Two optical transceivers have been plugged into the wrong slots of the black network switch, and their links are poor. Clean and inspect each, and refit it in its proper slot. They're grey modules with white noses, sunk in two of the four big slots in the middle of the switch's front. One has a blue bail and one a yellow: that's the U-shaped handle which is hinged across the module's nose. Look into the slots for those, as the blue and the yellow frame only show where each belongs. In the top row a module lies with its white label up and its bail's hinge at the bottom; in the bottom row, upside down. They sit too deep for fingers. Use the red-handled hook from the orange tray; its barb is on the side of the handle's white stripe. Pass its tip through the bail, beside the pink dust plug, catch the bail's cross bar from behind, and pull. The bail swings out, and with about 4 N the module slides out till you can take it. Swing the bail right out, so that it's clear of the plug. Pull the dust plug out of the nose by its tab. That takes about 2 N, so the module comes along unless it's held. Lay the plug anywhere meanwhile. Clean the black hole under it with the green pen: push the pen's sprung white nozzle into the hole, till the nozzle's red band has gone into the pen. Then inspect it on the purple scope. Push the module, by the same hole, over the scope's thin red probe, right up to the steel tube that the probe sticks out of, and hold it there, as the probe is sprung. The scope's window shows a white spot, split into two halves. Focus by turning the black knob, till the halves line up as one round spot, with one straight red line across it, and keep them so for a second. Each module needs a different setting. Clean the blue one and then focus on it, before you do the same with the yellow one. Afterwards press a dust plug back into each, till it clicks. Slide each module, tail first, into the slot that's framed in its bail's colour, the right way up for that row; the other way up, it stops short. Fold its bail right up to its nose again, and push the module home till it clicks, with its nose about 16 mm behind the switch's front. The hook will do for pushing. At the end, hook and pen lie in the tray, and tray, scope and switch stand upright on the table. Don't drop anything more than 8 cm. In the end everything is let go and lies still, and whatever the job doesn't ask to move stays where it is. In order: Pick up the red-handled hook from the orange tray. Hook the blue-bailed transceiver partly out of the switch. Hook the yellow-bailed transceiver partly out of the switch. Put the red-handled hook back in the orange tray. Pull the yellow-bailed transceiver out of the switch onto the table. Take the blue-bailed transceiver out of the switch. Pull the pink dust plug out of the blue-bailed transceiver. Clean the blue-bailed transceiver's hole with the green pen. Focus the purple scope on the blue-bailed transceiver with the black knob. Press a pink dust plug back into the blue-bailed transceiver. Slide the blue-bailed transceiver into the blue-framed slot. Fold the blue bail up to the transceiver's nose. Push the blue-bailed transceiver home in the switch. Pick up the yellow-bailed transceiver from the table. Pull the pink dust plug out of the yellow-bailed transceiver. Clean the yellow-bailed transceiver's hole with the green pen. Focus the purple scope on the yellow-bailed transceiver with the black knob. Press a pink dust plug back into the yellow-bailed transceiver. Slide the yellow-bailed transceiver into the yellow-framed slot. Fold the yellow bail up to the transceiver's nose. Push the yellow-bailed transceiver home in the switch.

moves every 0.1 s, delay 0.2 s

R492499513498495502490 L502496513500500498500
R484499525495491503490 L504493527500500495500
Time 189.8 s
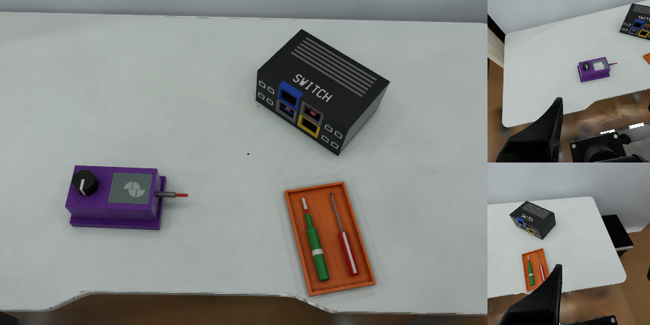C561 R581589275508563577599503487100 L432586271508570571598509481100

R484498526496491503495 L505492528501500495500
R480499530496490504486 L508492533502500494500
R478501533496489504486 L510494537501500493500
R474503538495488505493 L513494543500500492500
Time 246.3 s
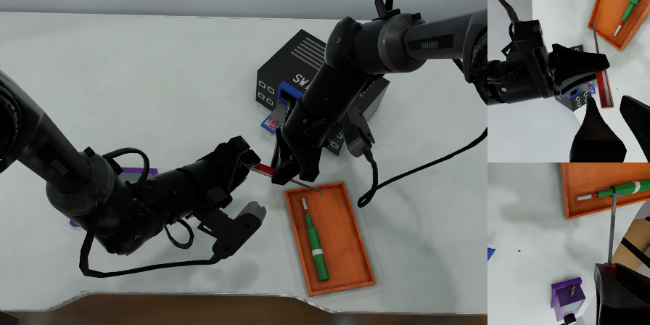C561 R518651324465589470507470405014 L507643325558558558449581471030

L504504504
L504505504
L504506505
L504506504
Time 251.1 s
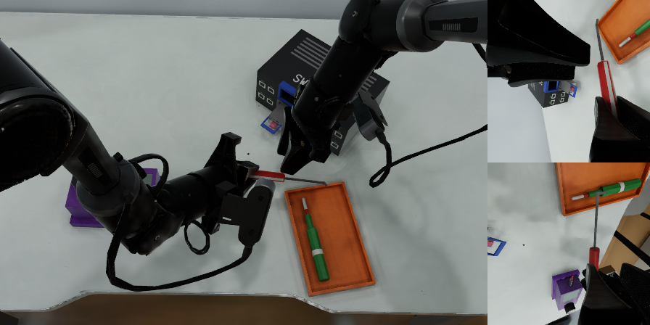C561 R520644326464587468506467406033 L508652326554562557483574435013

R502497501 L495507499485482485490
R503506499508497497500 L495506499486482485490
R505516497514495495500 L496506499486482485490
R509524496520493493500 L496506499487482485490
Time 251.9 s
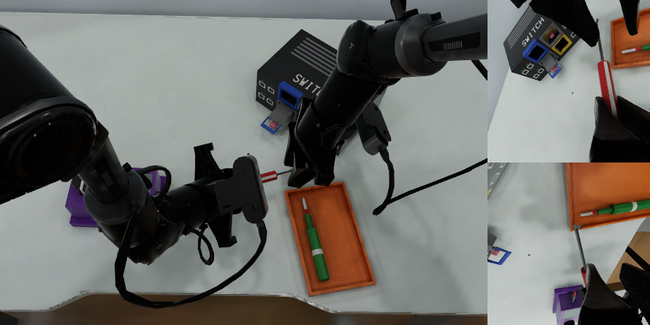C561 R525653323475596487511489401033 L505658324550566556533545417013

R515513497525487493500 L494506499487481486490
R515508497525485494500 L494506499487482485490
R514504497524485494500 L494506499487482485490
R513500496524484494500 L494506499487481485490
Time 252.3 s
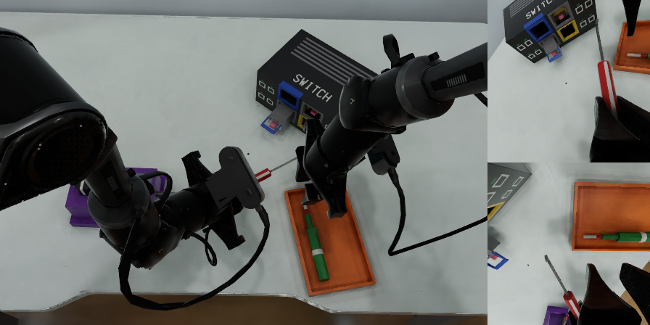C561 R530657320483598504522508403033 L504660324548567556552530420013

R512497495523484494500 L494506500488481486490
R511493494523483495500 L499505508489482487490
R510490493523482495500 L504504515491484489490
R507488494521484497500 L512501522495489492490
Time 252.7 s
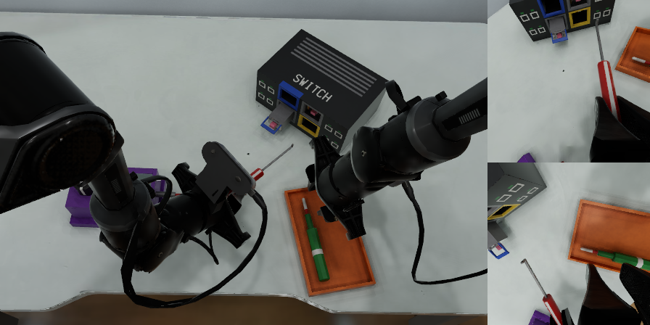C561 R535658317487596524537527411033 L503663323546569556570510429013

R504488496518486498500 L513500523497494496490
R502489497514488498500 L511500521499497499490
R500492499510491499500 L505500515
R499494500506494499500 L503500512
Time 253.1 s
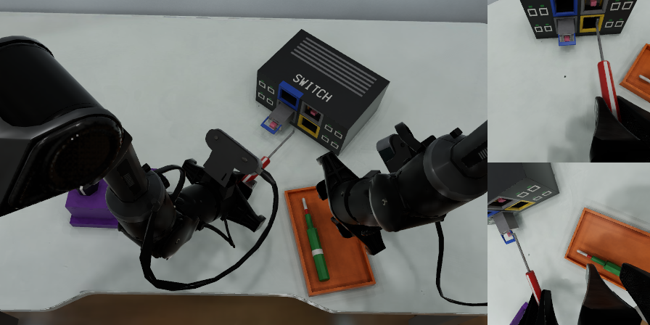C561 R538655315487591538550539423033 L508663329546568557576502435013

R498495501504496500500 L502500511
R497496500503496500500 L502500512
R498496500503497500500 L502500512
R498497500503497500500 L502500512
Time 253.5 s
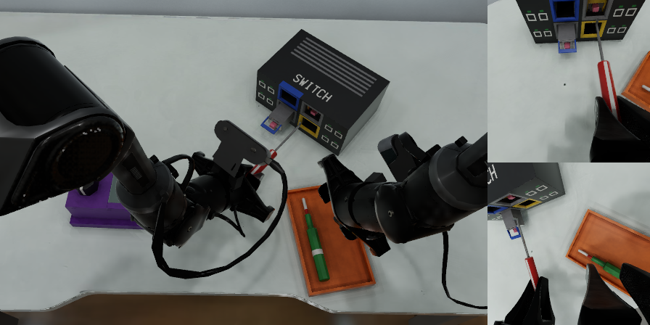C561 R538655315486590540552541425033 L510663332546568556576502435013

R498497500503497500500 L502500511
R498497500503497500500 L502499511
R498497500503497500500 L500499509
R498497500503497500500 L498500507
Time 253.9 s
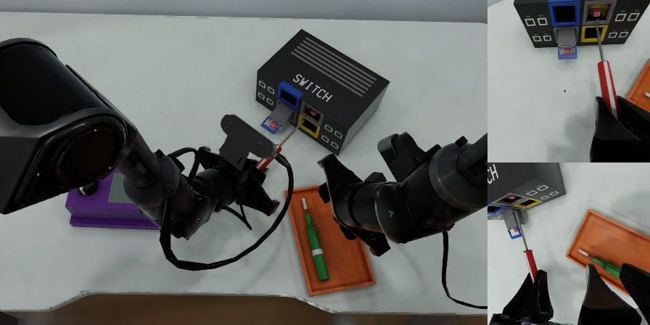C561 R538655315486590540552542426033 L512663334546569556576502435013

R498497500502498500500 L496500506
R498497500 L496500505
R499498500 L496499505
R499498500 L497499505
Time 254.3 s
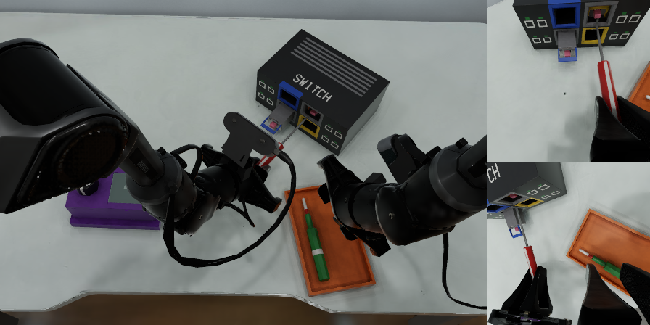C561 R538654315485590541553542427033 L512663335546569556576502436013

R499498500 L497499505
R499498500 L497499505
R499498500 L497499505
L497499505
L497499504
L498500502
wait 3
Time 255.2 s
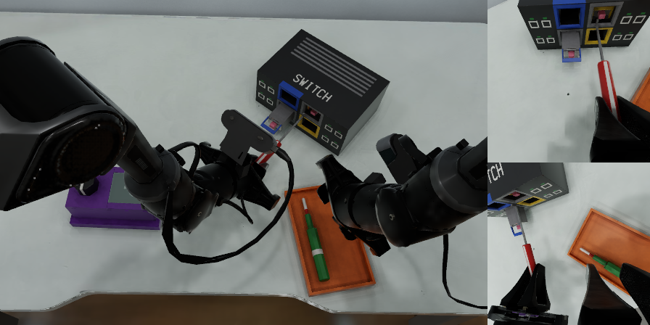C561 R538654315485590542554543428033 L512663336545569557577502436013

L502499503
L504498505
L504498505
L504499505
L504500505
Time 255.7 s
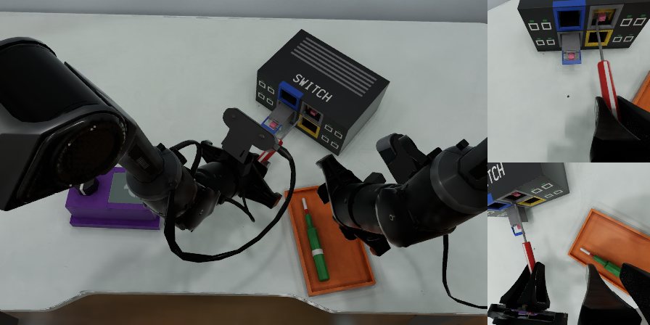C561 R538654315485589542554543428033 L513663337545568557577502436013

L503500505
L503500505
L504500506
L503500505
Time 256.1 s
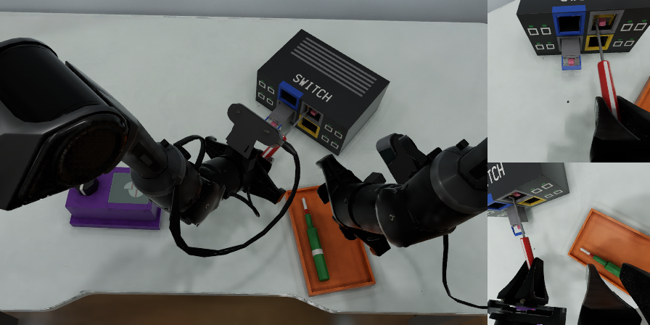C561 R538654315485589542554543428033 L514663338545568557577502436013

L502500503
hold
hold
hold
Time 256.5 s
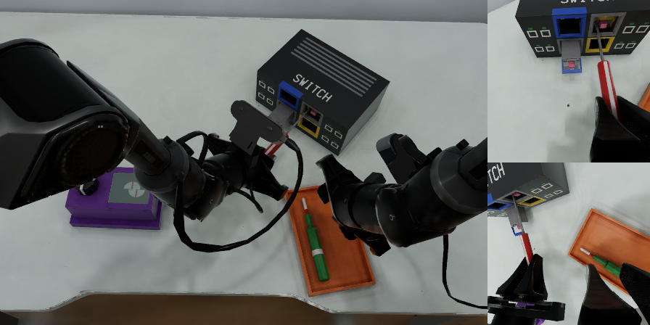C561 R538654315485589542554543428033 L515663339545569557577502436013

L503501499
L506501497
L505501497
L506501497
L507500499
L507498499
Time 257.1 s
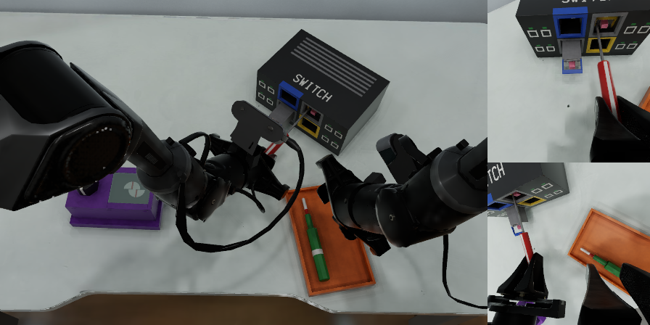C561 R538654315485589542554543428033 L515663340545569558578502437013

L507496499
L506494498
L505492497
L505492497
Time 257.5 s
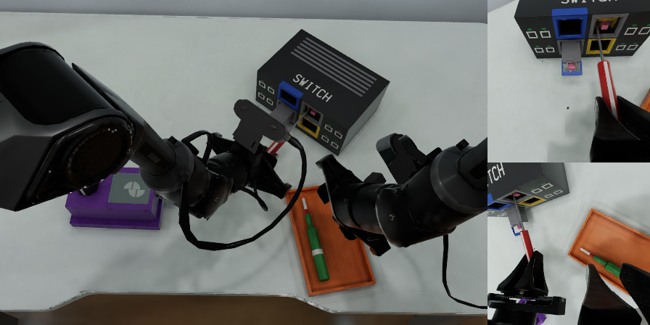C561 R538654315485589542554543428033 L516663340544569557578503437013

L505493497
L505493498
L505493498
L504494498
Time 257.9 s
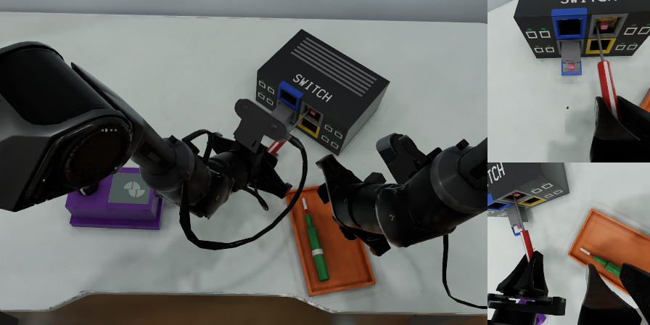C561 R538654315485589542554543428033 L516663340544569557577503437013

L504493498
L505493498
L505493498
L505493498
L504493498
L504493498
L504495498
L504495498
L504495498
L503495499
L503495499
L503495499
L503495499
L503495499
L503495499
L502496499
L502497499
L502497500
